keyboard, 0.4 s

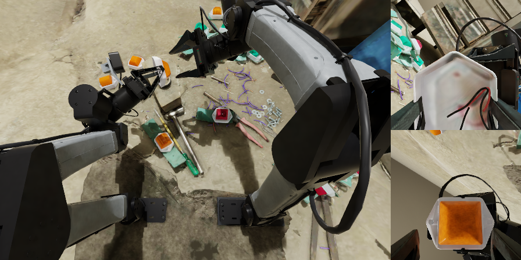R -45 321 322, -90 44 1, 25 53 -81, 62. L -100 336 303, 72 -10 68, 29 -85 -44, 54. Camera 563, 1 93 37, 100 -1 0

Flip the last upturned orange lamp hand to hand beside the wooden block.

R> a19 f13 s10 k1 q2 x1 L> x40
